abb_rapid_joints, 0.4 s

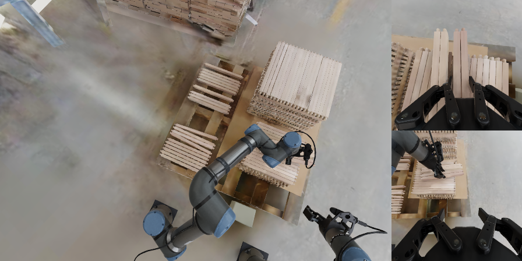R joints -72 -54 -113 -78 81 14, 371 -364 510, 45 -3 -89, 0 -100 3, 88. L joints -117 -132 -60 -66 72 52, 633 -264 292, 5 -37 -93, -99 -14 1, 46. Camera 238 162 1439, 27 12 -96, 40 -92 0
T_ROB_R: MoveAbsJ [-72.3,-54.0,-113.1,-77.6,81.2,14.5], vmax, fine, tool0;
T_ROB_R: g_MoveTo 87.5;
T_ROB_L: MoveAbsJ [-117.0,-131.7,-59.6,-65.8,72.2,51.7], vmax, fine, tool0;
T_ROB_L: g_MoveTo 45.6;

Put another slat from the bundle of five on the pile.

T_ROB_R: g_MoveTo 87.6;
T_ROB_L: MoveAbsJ [-112.8,-124.2,-65.7,-68.7,71.1,57.1], vmax, fine, tool0;
T_ROB_L: g_MoveTo 31.9;
